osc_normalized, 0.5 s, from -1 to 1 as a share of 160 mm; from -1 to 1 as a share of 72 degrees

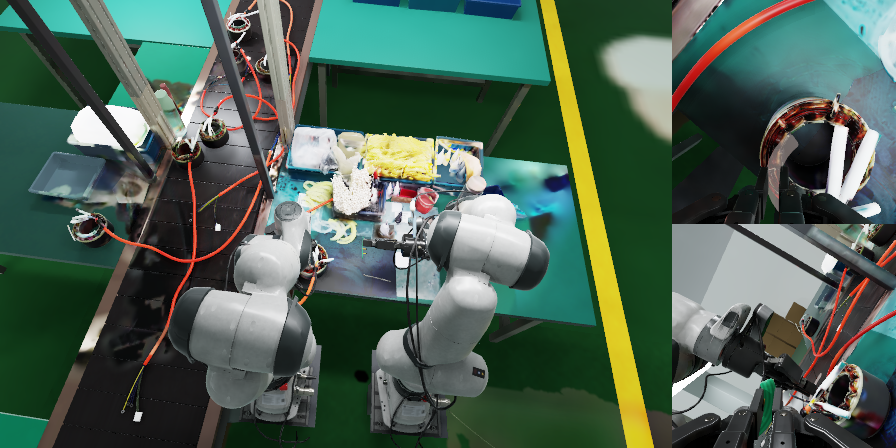R 370 -50 202, 0 100 0, 48 0 -88, 13. L 326 163 110, 1 -1 -100, 63 -77 1, 13. Camera -127 22 1278, 46 3 -89, 7 -100 1

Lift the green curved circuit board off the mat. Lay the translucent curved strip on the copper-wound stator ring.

[0.000, 0.000, 0.000, 0.000, 0.000, 0.000, 1.00, 0.001, 0.004, -0.071, 0.000, 0.000, 0.000, 1.00]
